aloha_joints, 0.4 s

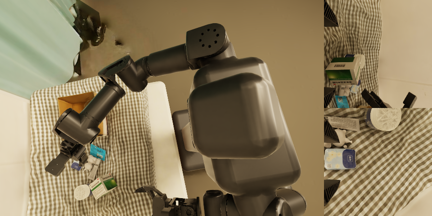R joints -65 -9 59 -67 -28 66 20, 623 17 97, 40 34 -85, 79 -59 14, 61. L joints 46 12 7 -148 12 22 -3, 366 229 177, 96 -15 -24, -15 -99 1, 94. Camera 208 31 953, -4 -22 -97, -99 17 0
[0.795, 0.204, 0.122, -2.582, 0.203, 0.383, -0.050, 1.00, -1.130, -0.155, 1.037, -1.172, -0.496, 1.157, 0.350, 0.65]

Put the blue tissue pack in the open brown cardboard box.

[0.795, 0.204, 0.122, -2.582, 0.203, 0.383, -0.050, 1.00, -1.143, -0.148, 1.083, -1.109, -0.564, 1.100, 0.315, 0.66]
